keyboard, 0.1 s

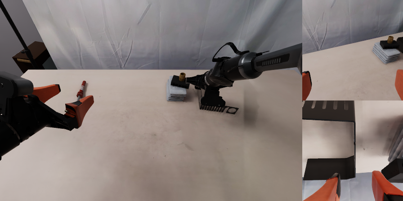R 216 402 492, 8 75 66, -99 -1 14, 38. L -194 248 268, 39 21 90, 92 0 -40, 99. Camera 493, 0 71 71, 100 0 0

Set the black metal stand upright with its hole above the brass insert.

R> d1 f11 w5 k1 x1
